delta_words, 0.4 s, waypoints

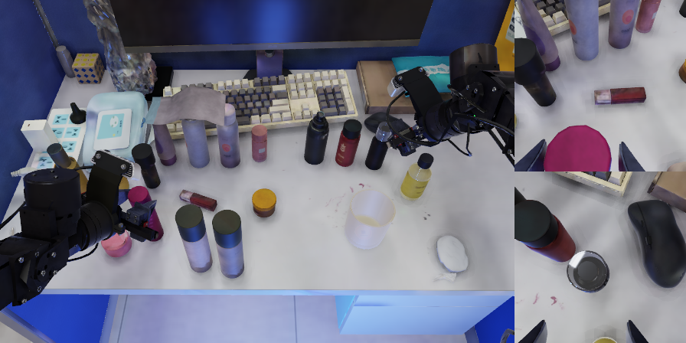R 265 580 519, -28 83 48, 87 1 49, 52. L -203 590 387, 37 56 74, 89 -1 -45, 48. Camera 710, -1 80 60, 100 1 0

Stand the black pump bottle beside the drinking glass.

R right 0 close 1 L left 10 up 39 near 21 tipaway 0 open 1
